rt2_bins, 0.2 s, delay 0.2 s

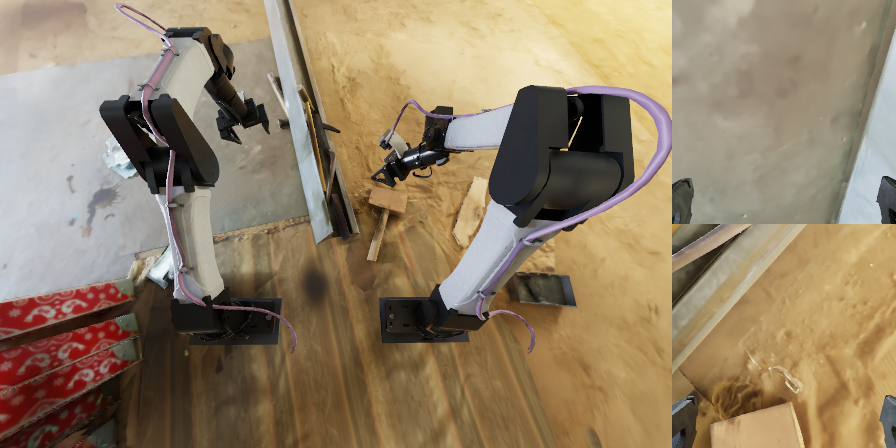R 425 -162 110, 22 61 -76, 82 -54 -20, 89. L 515 242 149, 4 -11 -99, 32 -94 12, 88. Camera 61 -4 655, 31 -2 -95, -1 -100 2

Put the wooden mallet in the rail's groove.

0 120 119 128 121 125 137 0 128 128 128 128 128 128 0
